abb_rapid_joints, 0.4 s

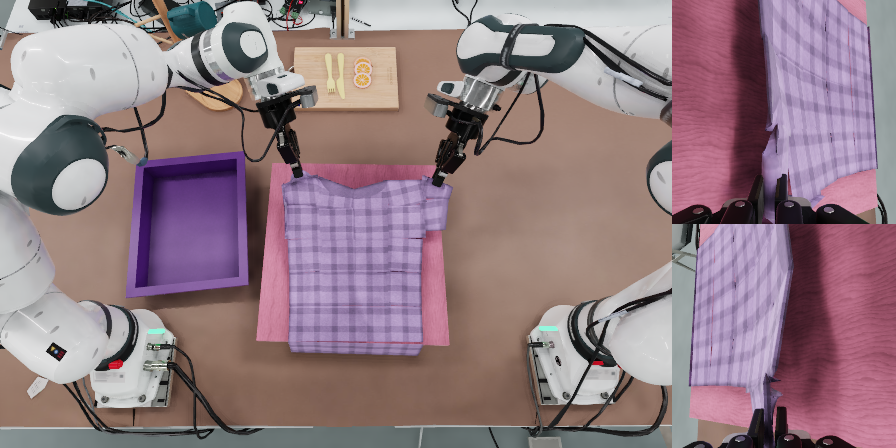R joints 42 15 -20 -119 40 95 -77, 333 -206 199, -66 35 -66, 71 -1 -71, 12. L joints -34 25 2 -102 -37 94 66, 355 119 210, -68 -27 -68, -71 3 71, 11. Camera -87 23 1038, 35 1 -94, -1 -100 -1
T_ROB_R: MoveAbsJ [42.2,15.4,-19.7,-119.1,40.4,95.4,-77.2], vmax, fine, tool0;
T_ROB_R: g_MoveTo 11.8;
T_ROB_L: MoveAbsJ [-34.1,25.5,2.0,-101.7,-36.7,93.6,66.2], vmax, fine, tool0;
T_ROB_L: g_MoveTo 11.5;

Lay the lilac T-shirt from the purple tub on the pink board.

T_ROB_R: MoveAbsJ [38.6,32.0,-18.6,-103.9,41.5,88.5,-78.1], vmax, fine, tool0;
T_ROB_R: g_MoveTo 0.2;
T_ROB_L: MoveAbsJ [-30.6,42.5,0.1,-82.4,-35.2,85.8,64.4], vmax, fine, tool0;
T_ROB_L: g_MoveTo 0.0;
